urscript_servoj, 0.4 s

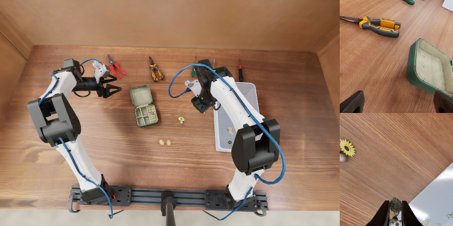R joints 18 112 94 -69 1 -21, 362 -133 107, 3 0 -100, 62 -78 2, 13. L joints 18 131 99 -53 60 71, 470 255 95, 33 -81 -48, -86 -47 20, 68. Camera 31 -4 857, 37 1 -93, 3 -100 0
servoj([0.3213, 1.9624, 1.6352, -1.2049, 0.0153, -0.3667]) # right
rq_move(221) # right
servoj([0.3202, 2.2890, 1.7285, -0.9179, 1.0497, 1.2309]) # left
rq_move(72) # left

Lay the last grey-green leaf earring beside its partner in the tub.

servoj([0.0207, 1.8228, 1.5831, -1.1981, 0.0021, -0.1505]) # right
rq_move(229) # right
rq_move(70) # left
